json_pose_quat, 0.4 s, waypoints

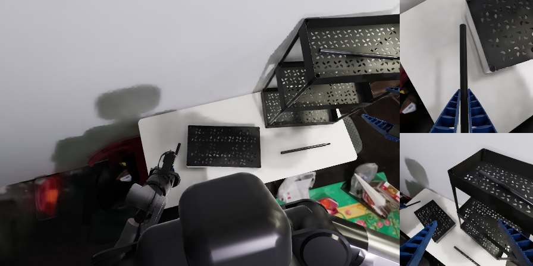R 242 -504 549, 71 41 -58, 51 -86 1, 101. L 260 102 91, 42 -26 -87, -52 -86 0, 12. Camera 132 5 1160, 23 -6 -97, -24 -97 0
{"right": {"position": [0.242, -0.504, 0.549], "rotation": [0.117, -0.856, -0.235, -0.444], "gripper": 0.101}, "left": {"position": [0.260, 0.102, 0.091], "rotation": [0.070, 0.932, -0.260, 0.244], "gripper": 0.012}}

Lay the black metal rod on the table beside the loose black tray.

{"left": {"position": [0.263, 0.101, 0.094], "rotation": [0.071, 0.931, -0.259, 0.249], "gripper": 0.000}}
